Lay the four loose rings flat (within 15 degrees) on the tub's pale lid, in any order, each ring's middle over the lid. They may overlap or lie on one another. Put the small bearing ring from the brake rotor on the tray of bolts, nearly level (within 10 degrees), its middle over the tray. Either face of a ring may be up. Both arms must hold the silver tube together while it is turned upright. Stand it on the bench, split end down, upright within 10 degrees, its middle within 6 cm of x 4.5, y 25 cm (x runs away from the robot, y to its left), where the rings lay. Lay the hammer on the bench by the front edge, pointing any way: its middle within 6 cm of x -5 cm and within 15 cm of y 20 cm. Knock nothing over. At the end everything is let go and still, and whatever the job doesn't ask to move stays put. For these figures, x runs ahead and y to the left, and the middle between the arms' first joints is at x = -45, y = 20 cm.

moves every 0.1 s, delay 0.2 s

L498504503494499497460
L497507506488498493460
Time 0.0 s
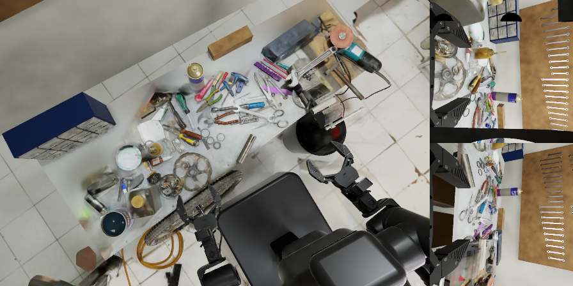C584 R602738272440527575578498563108e685683159 L485740234462527589592504538108e543714098

L496502509487497493460e470516515
L494501510487497494463e465522525
L494502510486498494479
L493500511487498493488
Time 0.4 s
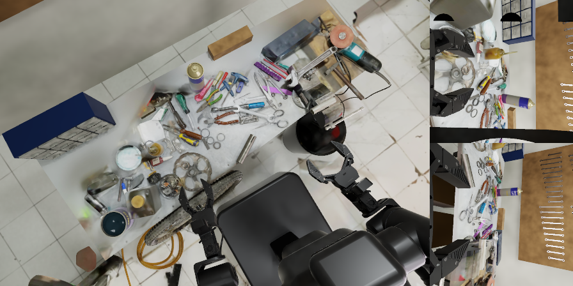C584 R602738272440527575578498563108e685683159 L485746236464550579591500541063e536721107

L492498512488497493500
L490499512487496494500e466524574
L491499513487497493500e440506556
L486506508483496492500e423490541
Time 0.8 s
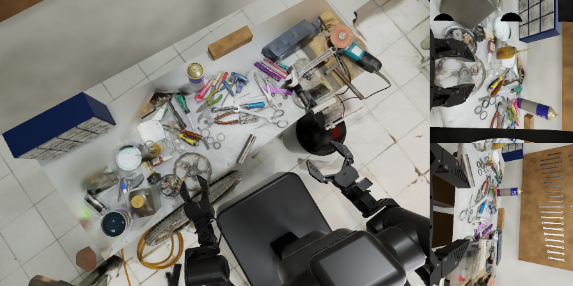C584 R602738272440527575578498563108e685683159 L484748239469568567590498544052e526731127

L485508507480496490500e410477534
L485509507477495488500e403465530
L482513503473494487500e399451527
L481518500471494487500e403439526
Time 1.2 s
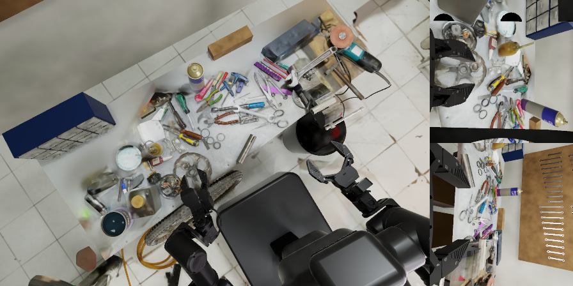C584 R602738272440527575578498563108e685683159 L484749244474578557589496546052e505727138

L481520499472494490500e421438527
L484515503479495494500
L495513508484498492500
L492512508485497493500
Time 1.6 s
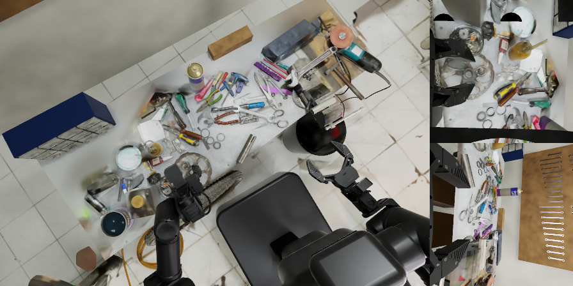C584 R602738272440527575578498563108e685683159 L480755245487596526585497553052e477709149

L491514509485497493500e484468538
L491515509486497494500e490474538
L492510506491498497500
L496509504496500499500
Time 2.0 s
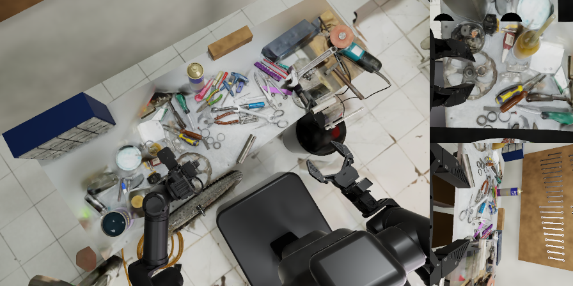C584 R602738272440527575578498563108e685683159 L477761249498600505582498557052e470698161

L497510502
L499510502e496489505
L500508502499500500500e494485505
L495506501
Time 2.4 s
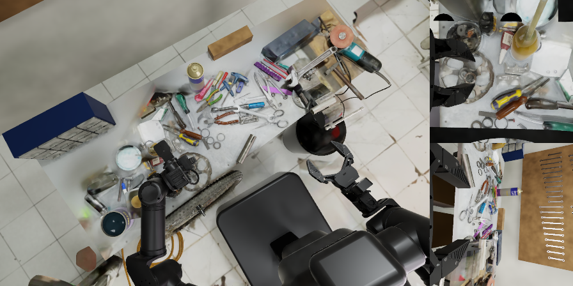C584 R602738272440527575578498563108e685683159 L477764250500600502582498557052e469695167

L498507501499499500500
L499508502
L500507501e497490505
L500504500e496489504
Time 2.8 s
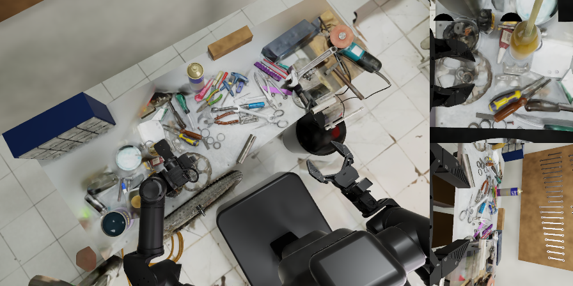C584 R602738272440527575578498563108e685683159 L475767251499600501581500558052e468692168

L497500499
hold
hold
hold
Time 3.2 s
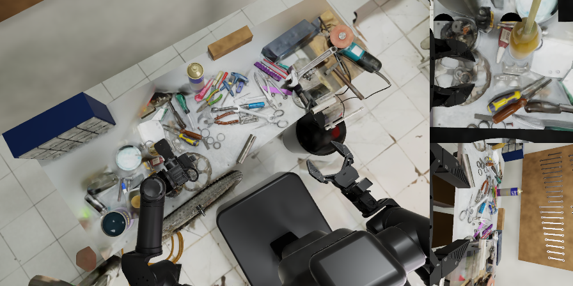C584 R602738272440527575578498563108e685683159 L475768251499600501582500558052e467690169

L502497499499507499500
L504494499499513500500
L505491500500516500500
L506491500500517500500
L504491500500517500500e498485512
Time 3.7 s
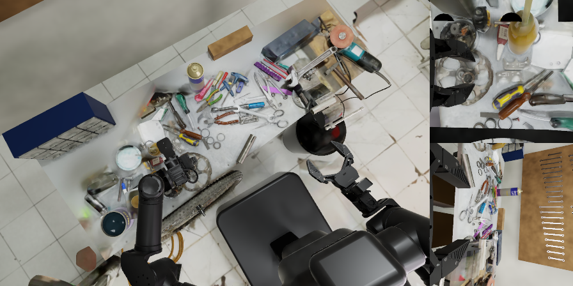C584 R602738272440527575578498563108e685683159 L477766250500600500590500544052e467688172

L505492500500518500500e498484512
L502492498500518501500
L505492499500518501500
L506495500500517500500
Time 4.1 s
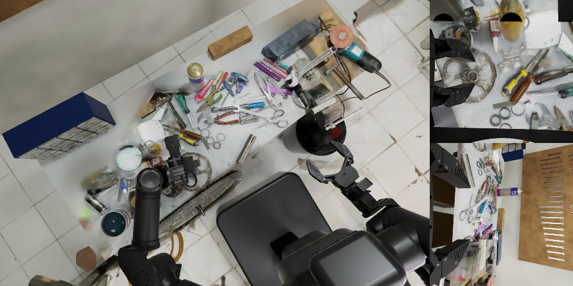C584 R602738272440527575578498563108e685683159 L480763249500600500599500516052e468684177

L507498501501517500500
L505504500501510500500e500493504
L504506501500504500500e499494501
L500508499
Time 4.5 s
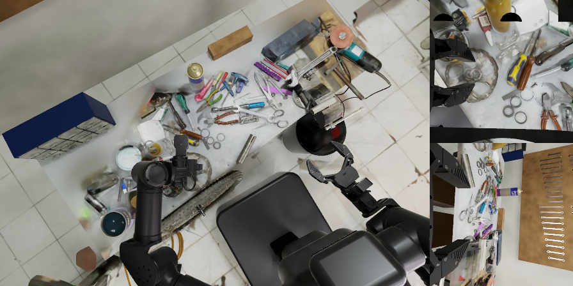C584 R602738272440527575578498563108e685683159 L482763250500600500600500498052e468683180

L501508500500501500500
L502508500
L503507500500502499500e497492500
L503507500e497488500
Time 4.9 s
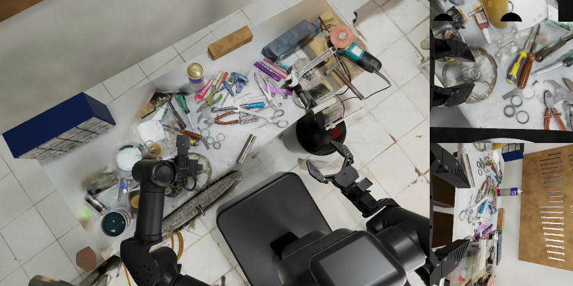C584 R602738272440527575578498563108e685683159 L482766249500600500600500496052e468682181

L498503499
L499502498
hold
hold
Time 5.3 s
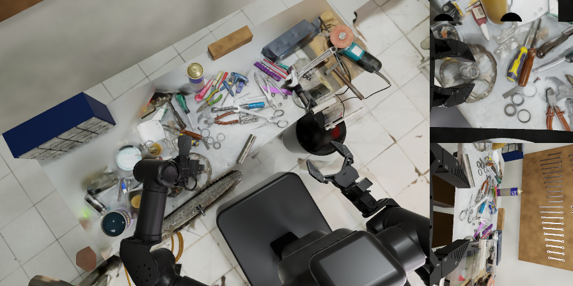C584 R602738272440527575578498563108e685683159 L483768249500600500600500495052e468680181

hold
L499503500
L499506500
L501507500
L501506500e498491501
L501507501e498489501
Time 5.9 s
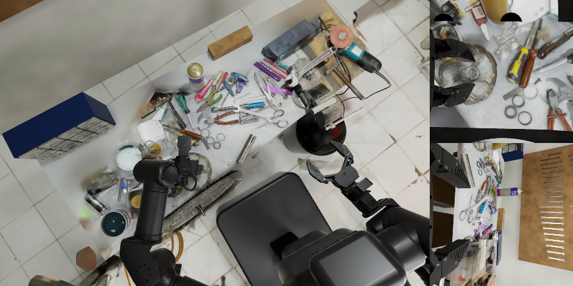C584 R602738272440527575578498563108e685683159 L482770249500600500600500495052e468680181

L497505499
L499506499
L500507500
L502507499e499494502
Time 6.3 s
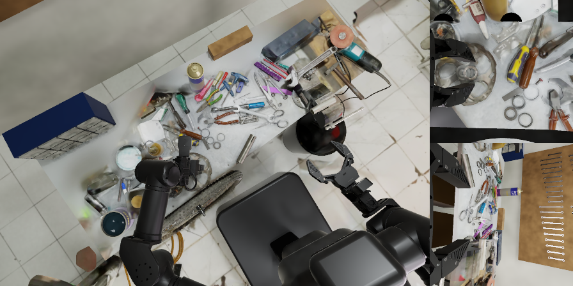C584 R602738272440527575578498563108e685683159 L482772249500600500600500495052e467678181

L502505499e499491502
L499503499
L499503500
L500503500
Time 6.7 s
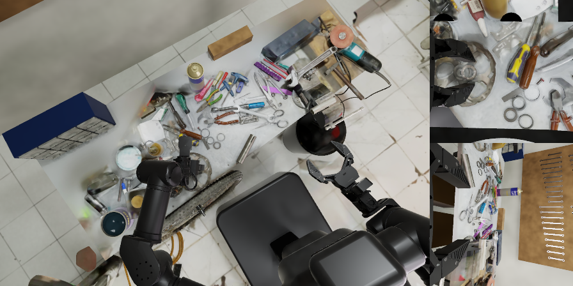C584 R602738272440527575578498563108e685683159 L482774249500600500600500495052e467677181

L500500500
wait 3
L500500500500500500495
L500500500500500500495
L500500500500500500493
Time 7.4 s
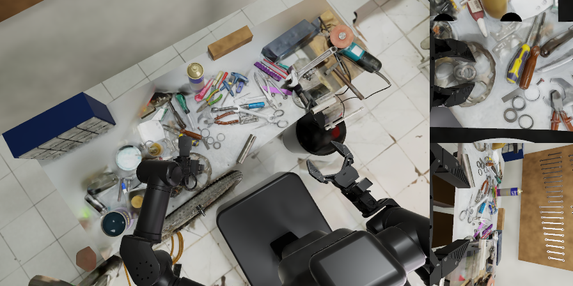C584 R602738272440527575578498563108e685683159 L482774249500600500600500495051e467676182

L500500500500500500493
L501500499500500500493e499492501
L501501499500500500493e499491502
L500501498500500500493
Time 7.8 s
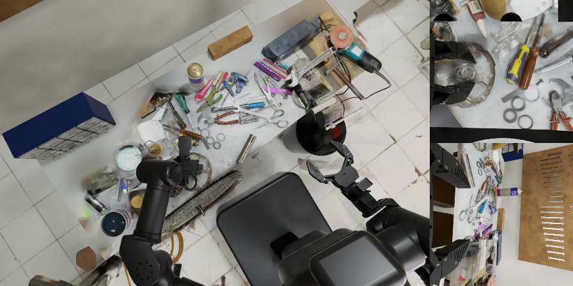C584 R602738272440527575578498563108e685683159 L482773250500600501600500496044e467676182

L500501498499500500493
L501495498499500499493
L502490498499501499493
L500477500500500500493
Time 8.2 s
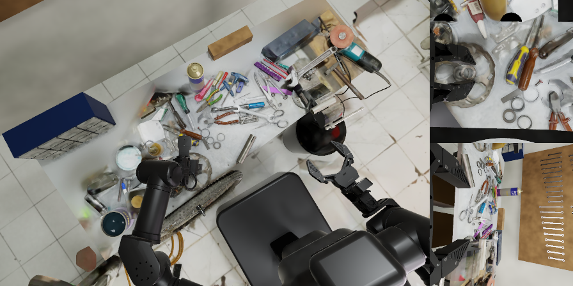C584 R602738272440527575578498563108e685683159 L482773249501600500600499496037e466673182

L500468501501500500495
L498478503501500501495
L498492502501500501506e499492500
hold
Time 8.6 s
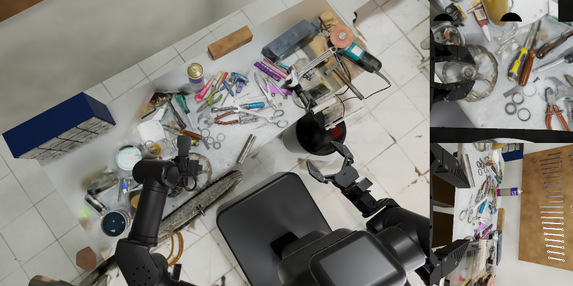C584 R602738272440527575578498563108e685683159 L482764249500600500600500496037e466670181

hold
hold
hold
hold
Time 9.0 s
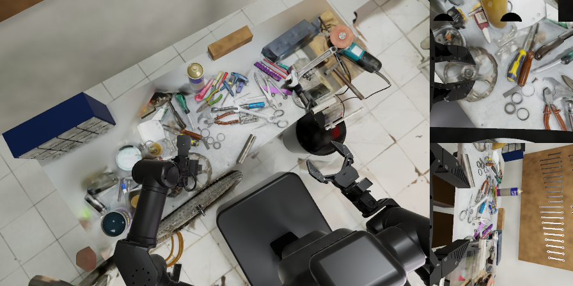C584 R602738272440527575578498563108e685683159 L482764249500600500600500495037e465668180

L492496492
L485493484
L480493480499495502500
L481495480499491503500
L479499479498488504500
L480501478498486504500e494494480
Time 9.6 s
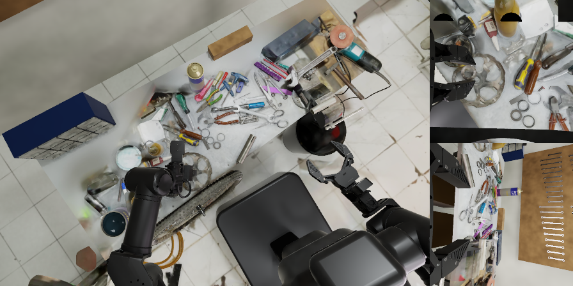C584 R602738272440527575578498563108e685683159 L475761242498600500600502502037e463667174

L488501487499492503500
L489504488499493503500
L490505489499492503500
L488506486498492502500
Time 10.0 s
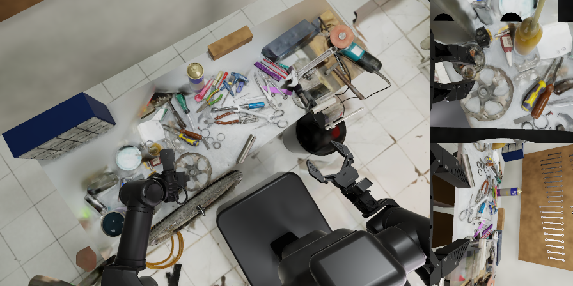C584 R602738272440527575578498563108e685683159 L468762235493600497598508519037e461666166

L495504492499496501500
L497506496
L499509497500499500500
L499509497
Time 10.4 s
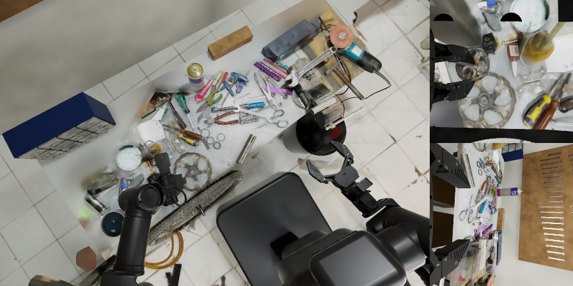C584 R602738272440527575578498563108e685683159 L466764232491600496597510524037e460666164

L498508497
L499508498
L498508498499499501500
L498507498
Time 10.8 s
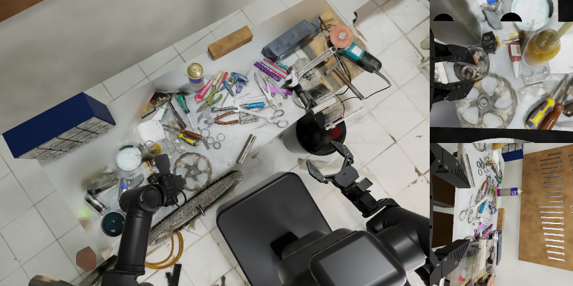C584 R602738272440527575578498563108e685683159 L465767231492600496596509525037e461667164

L500505498
L500502499
hold
hold
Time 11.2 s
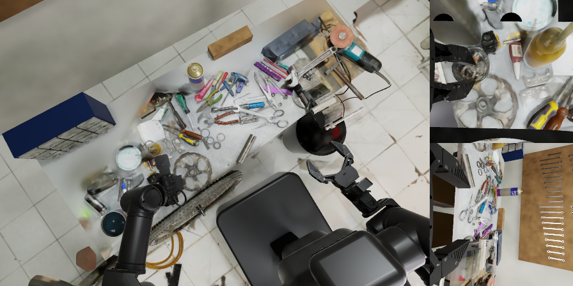C584 R602738272440527575578498563108e685683159 L465769231491599495596510525037e461668164

hold
L500501500500500500514
L500500500500500500511
L501500500500500500508
L501499500
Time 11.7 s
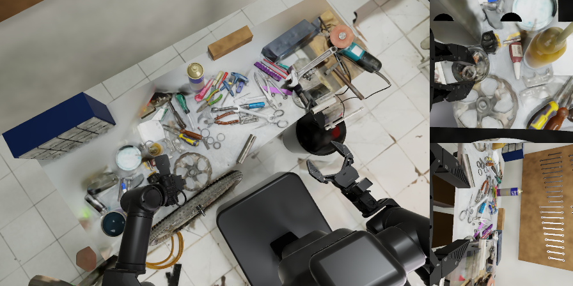C584 R602738272440527575578498563108e685683159 L465769231491599495596510525045e461668164

L502482501
L503465503500501499500
L510470514501506499500
L517483523502509500500
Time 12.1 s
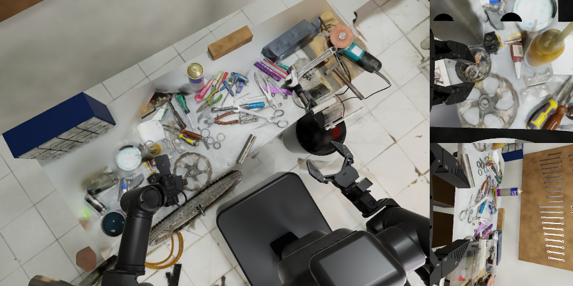C584 R602738272440527575578498563108e685683159 L467761232492600494597509524047e461666166

L523493526501511499512
L523497525500511499512
L523500525500510499509
L524501524501510499500
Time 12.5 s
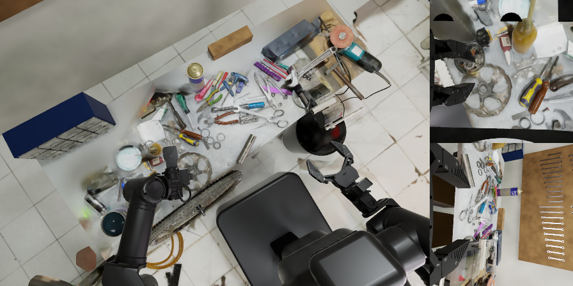C584 R602738272440527575578498563108e685683159 L474758240492600497599508511055e462664173

L524501525501510499500
L525501525500511499500
L524500525500511499500
L524500524500511499500
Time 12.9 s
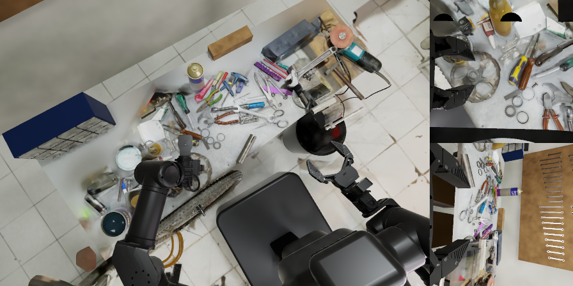C584 R602738272440527575578498563108e685683159 L484759251493600498600507496058e467664184

L524500524501510498495
L525501525501510498495
L525501525500510499494e520492527
L526500525500511499500e522488528
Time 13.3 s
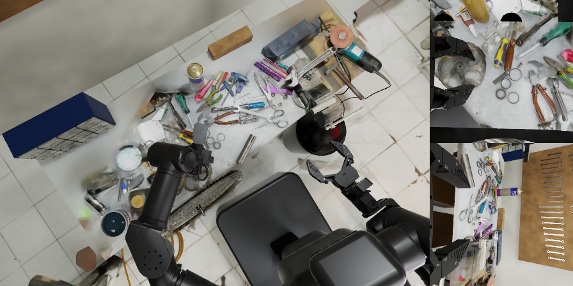C584 R602738272440527575578498563108e685683159 L493759261495600500598505480055e474664196

L521499525501511500500
L522500524500510499500
L524501524500510499500
L523501524501510499500
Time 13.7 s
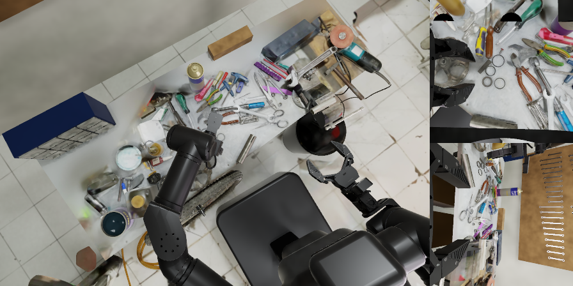C584 R602738272440527575578498563108e685683159 L503760271497600501594503465052e482662206

L513501514500506500500e516490512
L510505511500505500500e515492511
L508508513501505501500
L512509512500505500500
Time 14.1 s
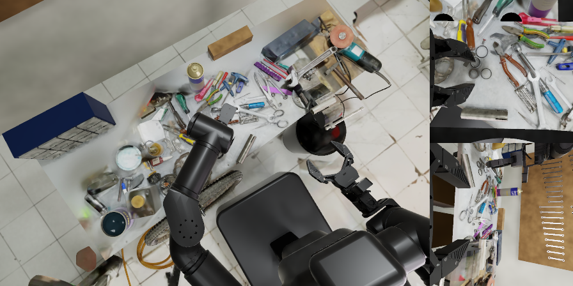C584 R602738272440527575578498563108e685683159 L510761279498600502589502455052e490661213

L507506507500503500500
L501508502
L499511501
L500512500
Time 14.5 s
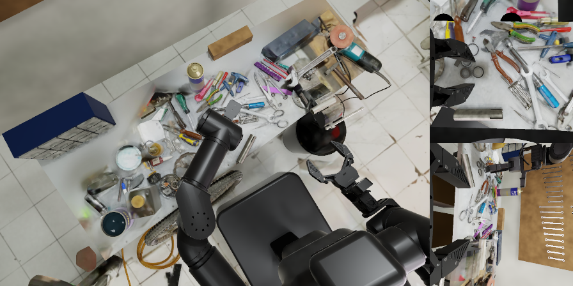C584 R602738272440527575578498563108e685683159 L514763282498600502587503451052e494661216

L501510500
L501508500
L501508500
L501508501
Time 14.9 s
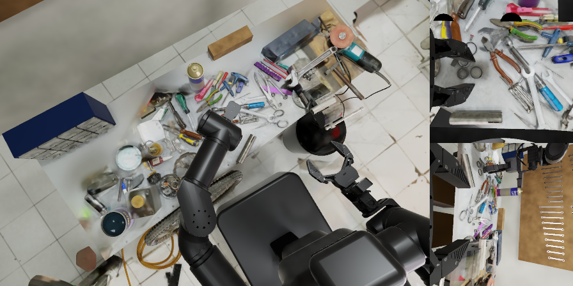C584 R602738272440527575578498563108e685683159 L513767282498600502587503451052e495663216

L501508500
L501504500
hold
hold
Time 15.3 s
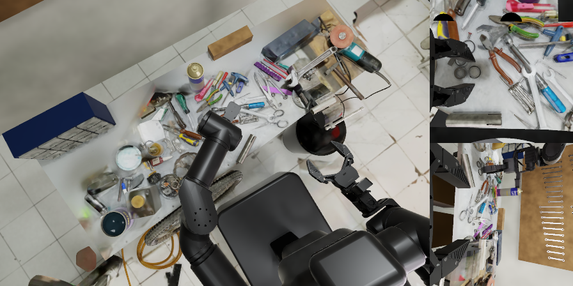C584 R602738272440527575578498563108e685683159 L514770282498600502587503451052e495665216

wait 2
L499503501
L498506501
L499507500
L500507499
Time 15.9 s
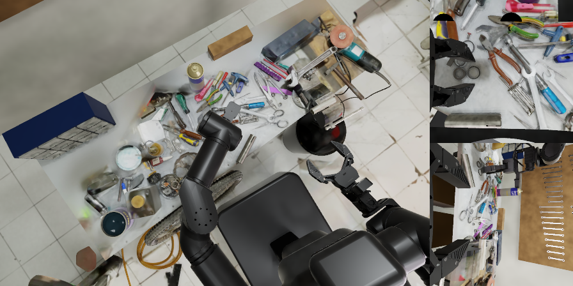C584 R602738272440527575578498563108e685683159 L513771283498600502587503451052e496666216

L501507499
L500507499
L500507500
L500507500
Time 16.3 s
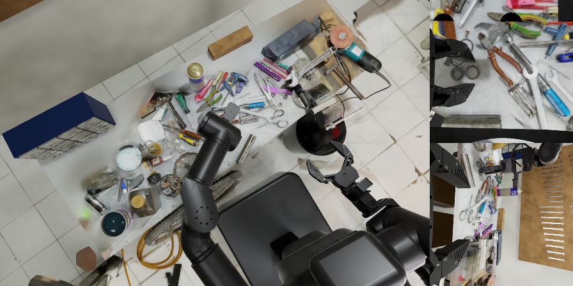C584 R602738272440527575578498563108e685683159 L513774283498600502587503451052e496667217

L501506499
L500505499e500509499
L500504500e499509499
L503504499
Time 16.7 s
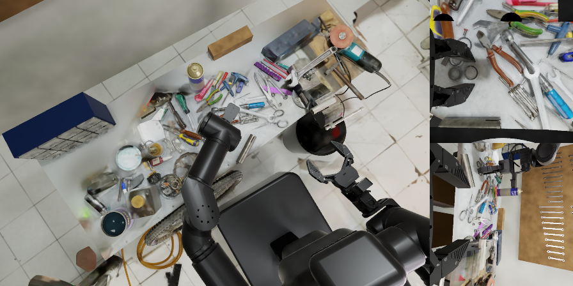C584 R602738272440527575578498563108e685683159 L513776283497600503587504450052e497669217

L502503499
L501503499
L500500500
hold
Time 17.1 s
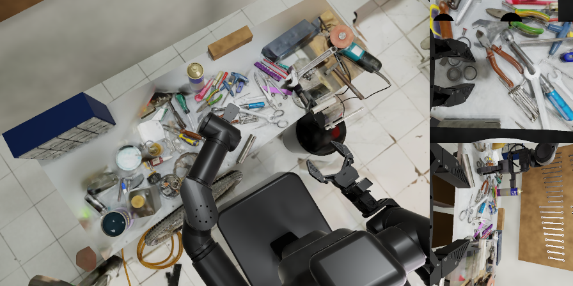C584 R602738272440527575578498563108e685683159 L513776283498600502587503451052e497670216

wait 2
L500500500500500500495
L500500500500500500495
L500500500500500500493
L500500500500500500493
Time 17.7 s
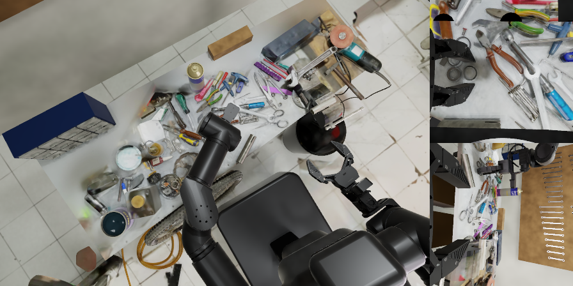C584 R602738272440527575578498563108e685683159 L513776283498600502587503451049e497670216

L499500500500500500493
L499500500500500500493
L499501499500500501493
L499501499500500501493
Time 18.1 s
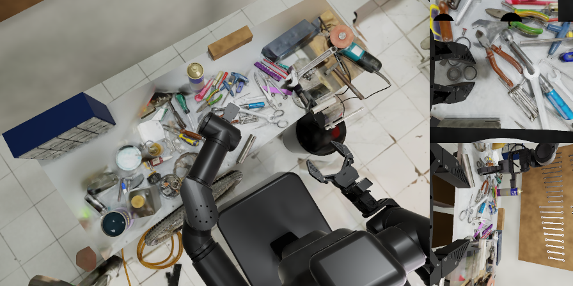C584 R602738272440527575578498563108e685683159 L513776283498600502587502451042e497670217

L499501499500500500493
L499501500500500500493
L498502500500500500493
L498502499500500501493
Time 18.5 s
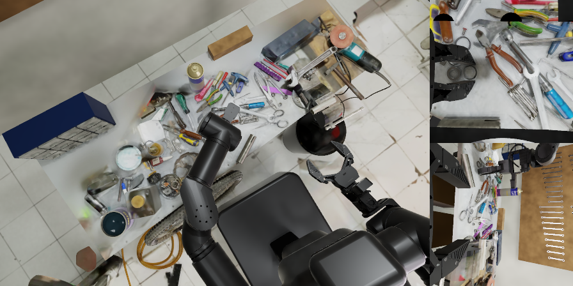C584 R602738272440527575578498563108e685683159 L513776283498600502587502451036e497670217

L499502499500500501495
L499502499500500500495
L499502499500500500506
L499502499
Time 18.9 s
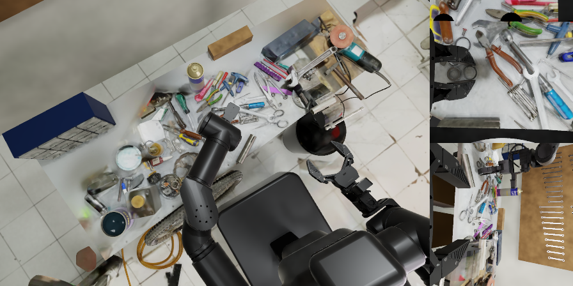C584 R602738272440527575578498563108e685683159 L513776283498600502587503451035e497670216

L499496499
L499490499
L499477500
L500467501
L500477502
